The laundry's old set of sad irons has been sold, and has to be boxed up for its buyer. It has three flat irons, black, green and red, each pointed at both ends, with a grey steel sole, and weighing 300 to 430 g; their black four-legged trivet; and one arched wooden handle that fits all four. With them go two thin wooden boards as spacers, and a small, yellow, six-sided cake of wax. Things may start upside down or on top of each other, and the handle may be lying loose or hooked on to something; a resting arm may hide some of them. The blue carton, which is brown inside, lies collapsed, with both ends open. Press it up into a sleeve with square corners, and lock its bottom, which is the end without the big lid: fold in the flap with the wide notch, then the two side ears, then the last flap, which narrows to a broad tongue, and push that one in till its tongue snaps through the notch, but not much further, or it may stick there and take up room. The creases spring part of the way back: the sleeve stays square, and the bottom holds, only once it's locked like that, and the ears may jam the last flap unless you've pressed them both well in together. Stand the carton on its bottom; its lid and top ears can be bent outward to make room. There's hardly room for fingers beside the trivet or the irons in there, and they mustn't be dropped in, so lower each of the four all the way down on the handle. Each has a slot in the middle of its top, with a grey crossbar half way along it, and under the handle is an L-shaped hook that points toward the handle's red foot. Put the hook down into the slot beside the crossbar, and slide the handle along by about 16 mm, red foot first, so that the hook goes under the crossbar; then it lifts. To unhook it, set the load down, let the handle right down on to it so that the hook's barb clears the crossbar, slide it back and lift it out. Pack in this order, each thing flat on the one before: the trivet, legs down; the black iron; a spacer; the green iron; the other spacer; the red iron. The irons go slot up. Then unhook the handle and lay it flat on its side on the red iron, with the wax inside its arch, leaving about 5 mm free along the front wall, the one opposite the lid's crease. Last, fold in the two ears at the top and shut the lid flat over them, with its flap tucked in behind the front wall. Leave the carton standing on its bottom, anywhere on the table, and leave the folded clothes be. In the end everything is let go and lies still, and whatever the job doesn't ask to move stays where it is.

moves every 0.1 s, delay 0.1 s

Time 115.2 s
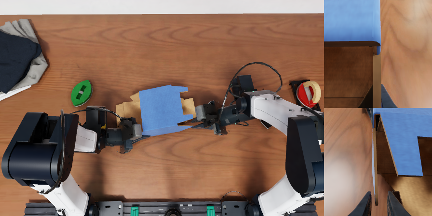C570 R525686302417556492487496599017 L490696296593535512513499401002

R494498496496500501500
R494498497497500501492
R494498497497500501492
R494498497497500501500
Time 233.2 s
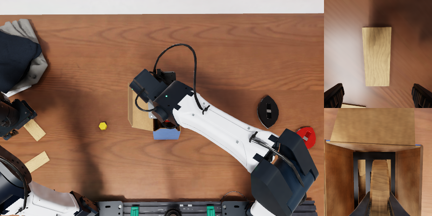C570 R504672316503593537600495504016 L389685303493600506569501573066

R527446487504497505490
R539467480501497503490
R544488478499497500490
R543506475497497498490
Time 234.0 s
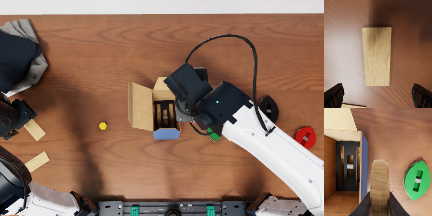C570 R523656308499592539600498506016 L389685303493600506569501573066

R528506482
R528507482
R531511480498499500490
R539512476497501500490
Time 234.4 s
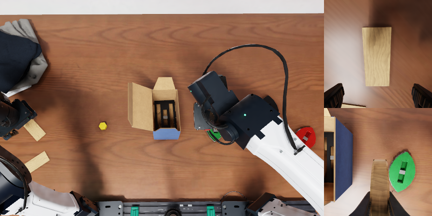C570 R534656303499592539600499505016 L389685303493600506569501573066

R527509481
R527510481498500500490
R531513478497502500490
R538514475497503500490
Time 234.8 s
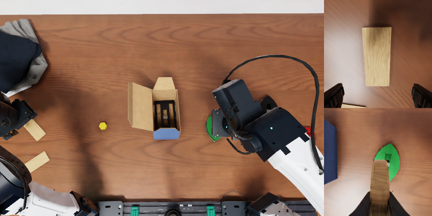C570 R544657299500592540600500502016 L389685303493600506569501573066

R528511480497502500490
R528514485497503500490
R532518488496506500490
R539520488497509500490
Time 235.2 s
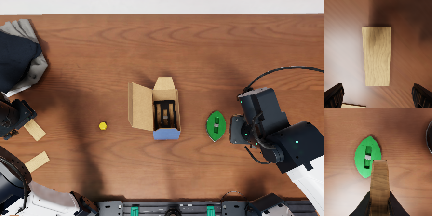C570 R556658295502592540600500494016 L389685303493600506569501573066

R525516491498505500490
R521517502498503500490
R522521512498503501490
R528526516497504500490
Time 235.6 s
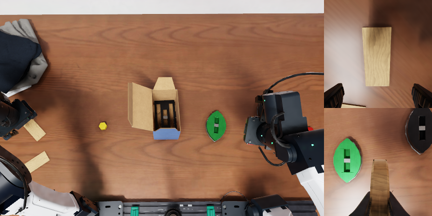C570 R567660296507591541599500484016 L389685303493600506569501573066

R517525507495501500490
R512524511495498501490
R511524520497496501490
R514527526497496501490
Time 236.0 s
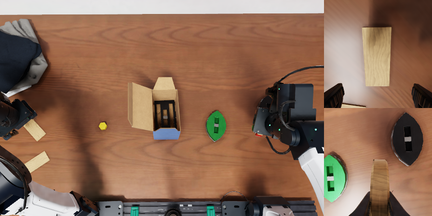C570 R575665303510591541598499479016 L389685303493600506569501573066

R508522517496496501490
R507519518497495502490
R507514522500495502490
R508512525501495501490
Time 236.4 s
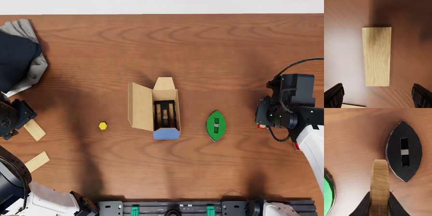C570 R580672310510592538598498480016 L389685303493600506569501573066

R506510521500495501490
R504508518500496501490
R503507515501496502490
R501506513501496502490
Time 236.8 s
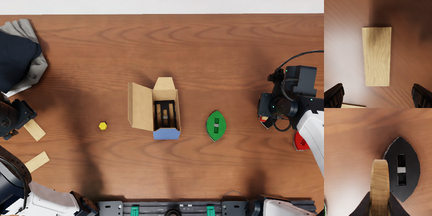C570 R584675317509592539598497483016 L389685303493600506569501573066

R501505511501497502490
R500504510501497502490
R500504510
R500504510
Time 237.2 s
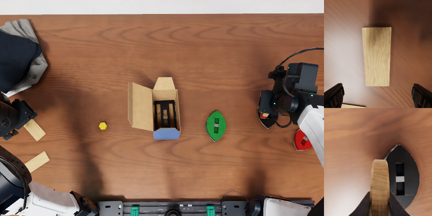C570 R586676320509592539599497485016 L389685303493600506569501573066

R500504510
R499503507
R498502504
R497501503
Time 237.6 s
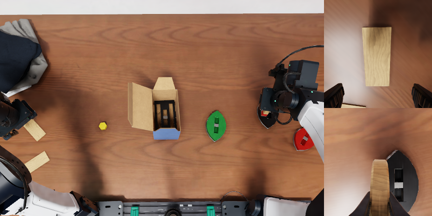C570 R586677322508592539599498485016 L389685303493600506569501573066

R497501503
R497501503
R497501503
R497501502
R498501501
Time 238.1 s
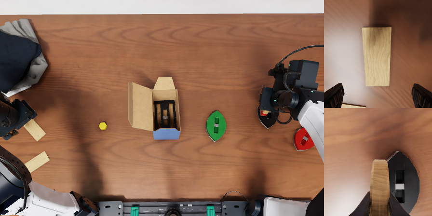C570 R586677322507591540599498486016 L389685303493600506569501573066

hold
hold
hold
hold
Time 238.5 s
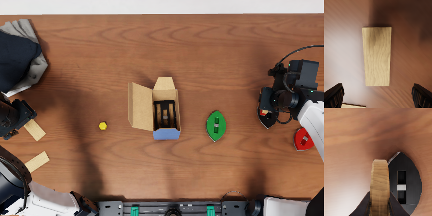C570 R586677323506591540599499486016 L389685303493600506569501573066

R510503501500499499490
R517506502501499499490
R521507502
R517507500500497499490
R512507500500496500490
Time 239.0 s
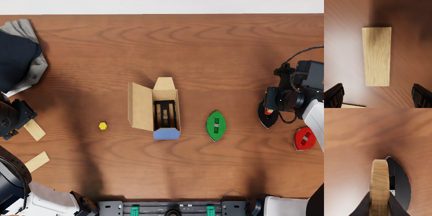C570 R592679324507591541599499485016 L389685303493600506569501573066

R509505500500497500490
R505504499
R502505499
R501507500
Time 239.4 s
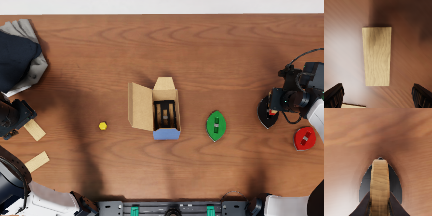C570 R595680324507591542599499487016 L389685303493600506569501573066

R501509499
R500512497
R499512495
R498511493
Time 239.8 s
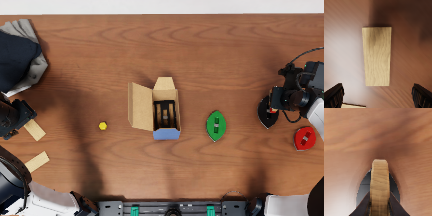C570 R596681326507590544599498488016 L389685303493600506569501573066

R498510491
R498510491
R498510491
R497509492
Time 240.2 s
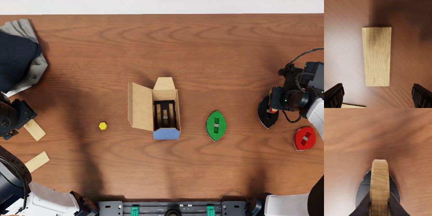C570 R596682326507590543599498488016 L389685303493600506569501573066

R498506494
R499503497
hold
hold
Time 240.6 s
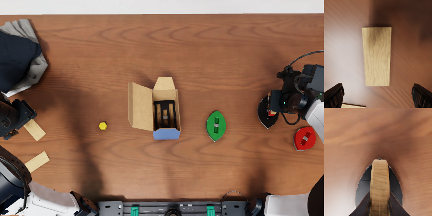C570 R595683324506591542599499488016 L389685303493600506569501573066

hold
R500501499
R500501498
R499504498499499500490
R499505498498499500490
R500504500
R500506499498500501490
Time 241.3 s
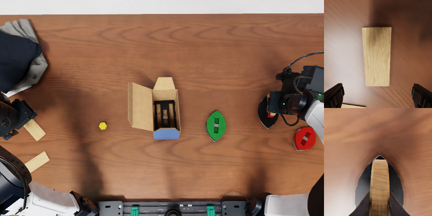C570 R595685323506591541599499489016 L389685303493600506569501573066

R500508498497500501490
R500507498
R500500500500500500490
R500500500
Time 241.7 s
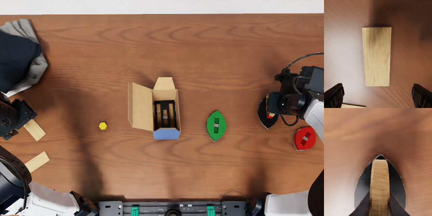C570 R595687323505592539599499489016 L389685303493600506569501573066

hold
hold
hold
hold
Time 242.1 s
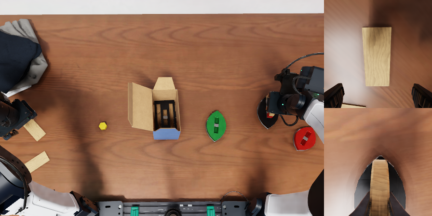C570 R595687323505592540599499489016 L389685303493600506569501573066

R500500497
R499500496
R499500494
R499500493
R498500491
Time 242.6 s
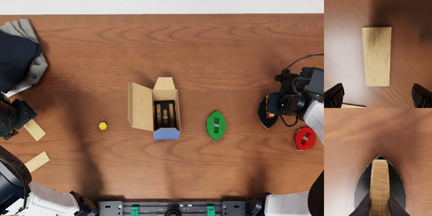C570 R595687323505591540599500489016 L389685303493600506569501573066

R498499489
R498499490
R498499490
R498499490
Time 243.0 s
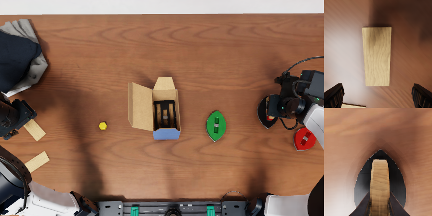C570 R595687321505591540599499489016 L389685303493600506569501573066

R498499491
R499499493
R499499495
R499499496
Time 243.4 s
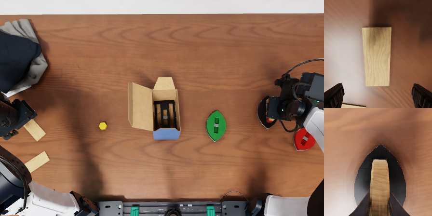C570 R595687319505591540599499489016 L389685303493600506569501573066

R499499496
R499499496
R500499497
R500499498
R500498499
R501498500
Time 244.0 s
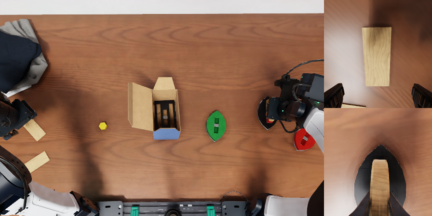C570 R594687319505591540599499489016 L389685303493600506569501573066

R501498501
hold
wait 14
L499510500
L499519500
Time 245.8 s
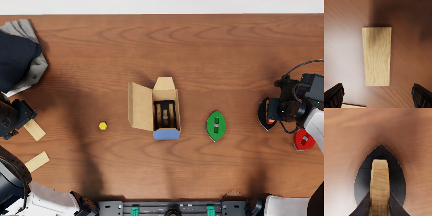C570 R594687318505592540599500489016 L388685303493600506569501573066

L500525498
L503528494497499498500
L503526494497499497500
L503523494497499497500
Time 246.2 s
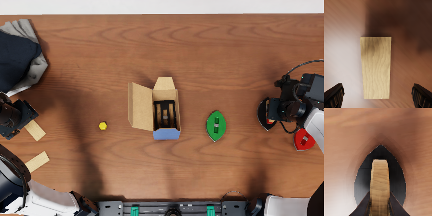C570 R594687318505592540599500489016 L387689305491599509569500573066

L503521494497499497500
L503520494497499498500
L503520494497499498500
L503520494497499498500
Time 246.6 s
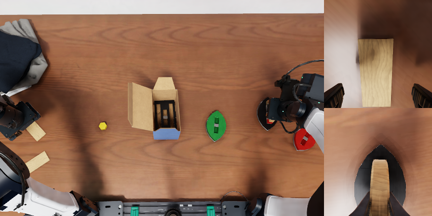C570 R594687318505592539599500489016 L387693305491599509569500573066

L503520494497499497500
L504517494497499497500
L504514494497499497500
L503512494497499498500
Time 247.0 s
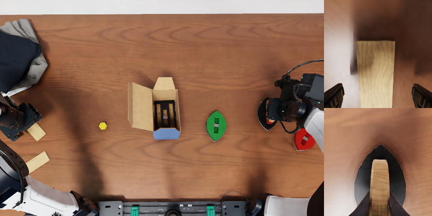C570 R594687318505592539599500489016 L387695305491599508569500573066

L503512494497499498500
L503512494498499498500
L503512494498499498500
L503509495498499498500
L501505497
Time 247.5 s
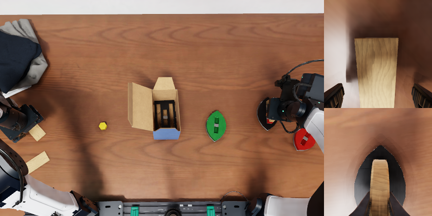C570 R594686318505592540599500489016 L388697304492599507568500573066

hold
hold
hold
L500502500
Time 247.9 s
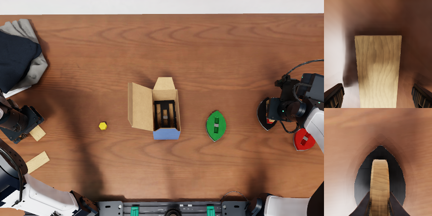C570 R594686318505592540599500489016 L388698303492600506568501573066

L500504500
L500506500
L501506500
L501506500
